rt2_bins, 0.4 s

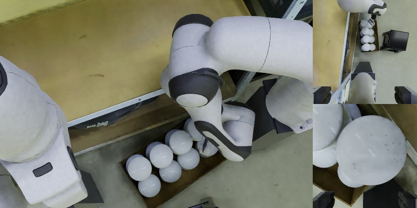R 39 -200 197, -10 -14 -99, 76 -65 2, 78. L 8 211 905, 2 1 -100, -99 -13 -2, 78. Camera -130 93 1409, 28 -10 -95, -34 -94 0

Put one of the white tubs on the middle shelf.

0 128 128 120 128 127 128 0 128 128 128 128 128 128 0
